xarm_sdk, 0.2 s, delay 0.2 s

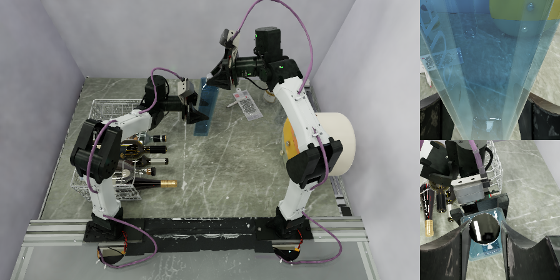R 382 -30 374, 18 95 -25, 98 -18 -1, 31. L 385 -18 210, 6 -100 -7, -100 -6 -1, 60. Camera -189 1 931, 52 -4 -85, -1 -100 4
right.set_servo_cartesian([381.7, -29.8, 373.8, -178.0, -75.5, 77.4])
right.set_gripper_position(304)
left.set_servo_cartesian([385.0, -17.6, 209.9, -169.9, -86.1, -96.7])
left.set_gripper_position(589)

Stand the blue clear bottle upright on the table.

right.set_servo_cartesian([371.6, -24.8, 367.3, -168.1, -73.7, 69.8])
right.set_gripper_position(0)
left.set_servo_cartesian([380.2, -27.2, 244.5, -63.4, -82.9, -203.3])
left.set_gripper_position(182)
